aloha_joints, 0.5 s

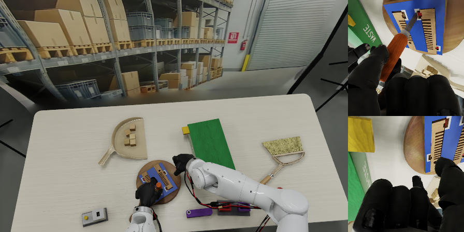R joints -33 -61 6 -89 -3 35 15, 473 24 113, -14 68 -72, -94 13 31, 39, tips 7 -113 206, 12 -162 200, -3 -123 128, 10 -123 116, 29 -121 107. L joints 109 -57 -61 -120 36 35 8, 392 111 137, 43 -73 -53, 83 56 -9, 19, tips 2 130 218, -2 156 201, -14 122 126, 0 125 114, 14 123 106. Camera 61 51 1369, 49 -2 -87, -7 -100 -1
[1.896, -0.989, -1.073, -2.096, 0.635, 0.610, 0.136, 0.21, 0.002, 0.130, 0.218, -0.002, 0.156, 0.201, -0.014, 0.122, 0.126, 0.000, 0.125, 0.114, 0.014, 0.123, 0.106, -0.583, -1.062, 0.103, -1.556, -0.057, 0.607, 0.260, 0.41, 0.007, -0.113, 0.206, 0.012, -0.162, 0.200, -0.003, -0.123, 0.128, 0.010, -0.123, 0.116, 0.029, -0.121, 0.107]

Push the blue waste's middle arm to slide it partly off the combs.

[1.895, -0.987, -1.074, -2.102, 0.637, 0.610, 0.137, 0.00, 0.002, 0.130, 0.218, -0.002, 0.156, 0.201, -0.014, 0.122, 0.126, 0.000, 0.125, 0.114, 0.014, 0.123, 0.106, -0.583, -1.062, 0.103, -1.556, -0.057, 0.607, 0.260, 0.40, 0.007, -0.112, 0.206, 0.012, -0.163, 0.200, -0.003, -0.123, 0.128, 0.010, -0.123, 0.116, 0.029, -0.121, 0.107]
